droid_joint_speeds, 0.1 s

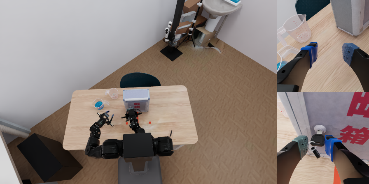R joints 14 -4 -39 70 4 -31 -6, 352 56 139, 89 15 -43, 17 -99 1, 28. L joints -9 -41 19 57 -2 -28 -37, 329 225 132, 79 -53 -31, -61 -72 -33, 41. Camera -115 -17 1320, 47 0 -88, -5 -100 -2

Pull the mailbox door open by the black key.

[-0.01, -0.03, -0.01, -0.01, -0.02, -0.06, -0.01, 0.77, 0.00, 0.00, 0.00, 0.00, 0.00, 0.00, 0.00, 0.58]
